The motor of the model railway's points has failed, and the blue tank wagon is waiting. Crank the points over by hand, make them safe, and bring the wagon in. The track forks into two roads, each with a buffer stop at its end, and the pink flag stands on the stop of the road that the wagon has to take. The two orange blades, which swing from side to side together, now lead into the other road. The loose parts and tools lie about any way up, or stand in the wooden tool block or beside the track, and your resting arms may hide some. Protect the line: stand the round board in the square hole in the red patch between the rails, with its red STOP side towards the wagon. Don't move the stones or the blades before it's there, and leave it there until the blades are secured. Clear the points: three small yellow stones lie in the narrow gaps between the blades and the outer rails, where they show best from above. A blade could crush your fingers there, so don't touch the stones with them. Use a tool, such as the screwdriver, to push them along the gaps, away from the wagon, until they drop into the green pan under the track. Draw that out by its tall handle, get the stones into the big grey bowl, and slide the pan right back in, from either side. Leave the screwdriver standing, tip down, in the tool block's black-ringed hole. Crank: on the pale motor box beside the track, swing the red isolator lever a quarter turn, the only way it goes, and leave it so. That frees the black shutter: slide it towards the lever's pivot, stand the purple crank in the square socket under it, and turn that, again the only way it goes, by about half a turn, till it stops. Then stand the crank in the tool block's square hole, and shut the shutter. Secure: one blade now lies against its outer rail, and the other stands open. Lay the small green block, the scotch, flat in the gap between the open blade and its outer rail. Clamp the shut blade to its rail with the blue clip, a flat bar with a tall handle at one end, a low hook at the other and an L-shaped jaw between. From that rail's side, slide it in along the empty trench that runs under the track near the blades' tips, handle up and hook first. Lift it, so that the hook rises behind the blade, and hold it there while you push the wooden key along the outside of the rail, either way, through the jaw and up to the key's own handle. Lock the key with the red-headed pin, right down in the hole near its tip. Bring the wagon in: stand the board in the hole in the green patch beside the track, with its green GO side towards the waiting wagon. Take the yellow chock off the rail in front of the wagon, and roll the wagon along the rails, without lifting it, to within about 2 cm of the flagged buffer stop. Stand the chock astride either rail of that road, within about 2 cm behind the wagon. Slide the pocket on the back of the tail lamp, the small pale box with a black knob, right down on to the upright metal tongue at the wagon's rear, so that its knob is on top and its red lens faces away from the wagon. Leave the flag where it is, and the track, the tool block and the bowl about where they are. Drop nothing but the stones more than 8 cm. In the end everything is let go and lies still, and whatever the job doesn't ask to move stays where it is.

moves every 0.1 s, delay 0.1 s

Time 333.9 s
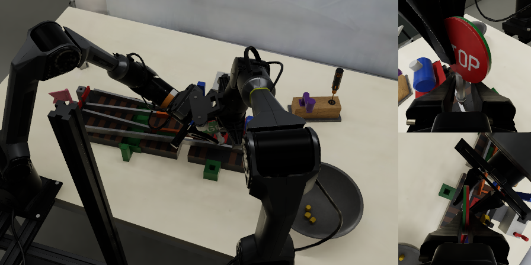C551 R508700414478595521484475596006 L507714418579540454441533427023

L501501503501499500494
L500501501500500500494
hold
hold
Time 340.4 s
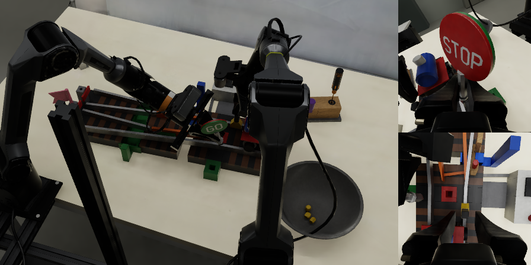C551 R520713440470595506523501597029 L506714419584540462449531420012

L497500496492477499490
L498500497492477499490
L498500497492477499490
L498500497492477500490
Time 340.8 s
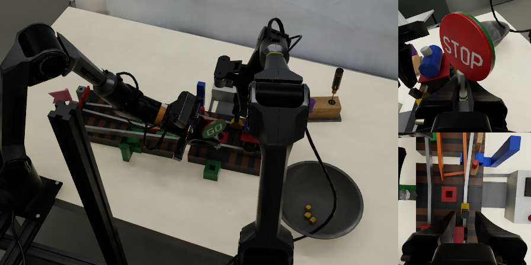C551 R520713440470595506523501597029 L505715416591537481471524407012

L497500497492477500490
L496501497492477500490
L496502497492477500490
L495502497492477500490
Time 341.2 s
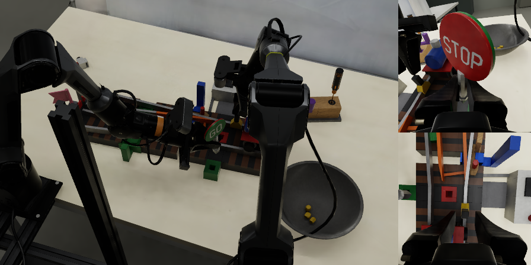C551 R520713440470595506523501597029 L504715413593536505500515401012

L495503497492477500490
L495504497492477500490
L495506497492477501490
L495507497492477501490
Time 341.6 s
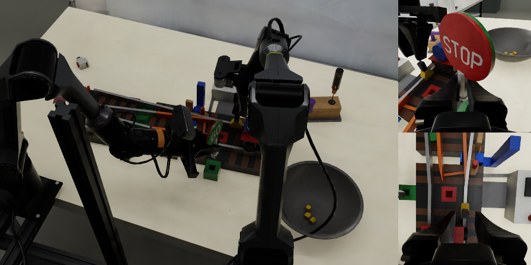C551 R520713440470595506523501597029 L503716410589538526526506404012

L497507498494482500490
L498509498496486500490
L500509499498490500490
L501507499499491499490
